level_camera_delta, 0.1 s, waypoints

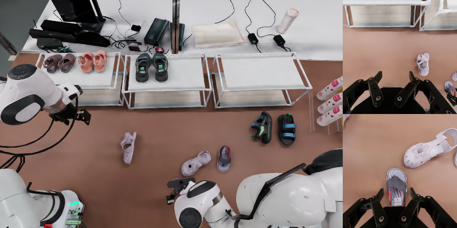R 43 993 66, -4 95 30, 98 -1 18, 84. L -422 760 342, 0 100 0, 100 0 1, 83. Camera 1012, 0 89 46, 100 0 0

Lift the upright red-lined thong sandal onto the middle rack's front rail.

R499499502500500501460 L500500500500501501501
